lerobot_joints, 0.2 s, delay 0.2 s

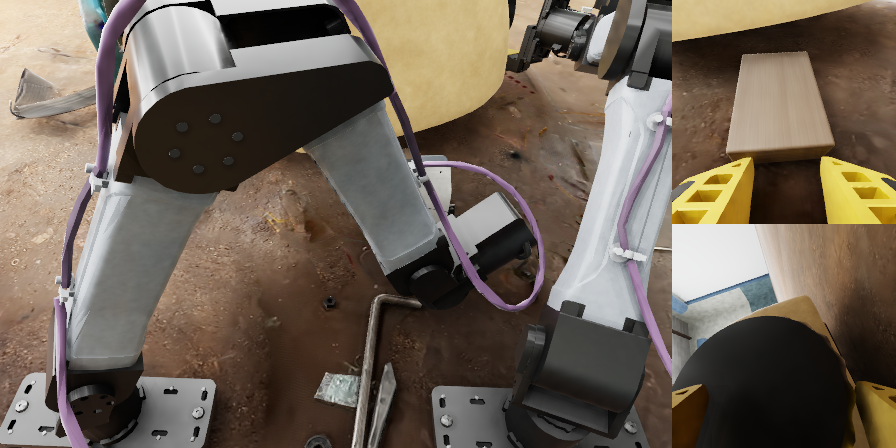R joints -19 140 98 26 -62 92, 606 -262 134, 71 69 -13, -28 11 -95, 93. L joints -69 121 54 10 -60 -54, 276 -106 18, 90 6 -43, 7 -100 2, 40. Camera -155 -19 498, 65 2 -76, 3 -100 0
{"right_j1.pos": -18.7, "right_j2.pos": 140.2, "right_j3.pos": 97.9, "right_j4.pos": 26.3, "right_j5.pos": -61.9, "right_j6.pos": 92.0, "right_grip.pos": 100, "left_j1.pos": -68.5, "left_j2.pos": 120.9, "left_j3.pos": 54.3, "left_j4.pos": 9.7, "left_j5.pos": -59.5, "left_j6.pos": -54.0, "left_grip.pos": 43}

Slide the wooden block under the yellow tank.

{"right_j1.pos": -18.0, "right_j2.pos": 139.4, "right_j3.pos": 97.8, "right_j4.pos": 34.8, "right_j5.pos": -61.2, "right_j6.pos": 91.8, "right_grip.pos": 100, "left_j1.pos": -61.2, "left_j2.pos": 126.2, "left_j3.pos": 55.1, "left_j4.pos": 32.1, "left_j5.pos": -57.4, "left_j6.pos": -36.5, "left_grip.pos": 43}
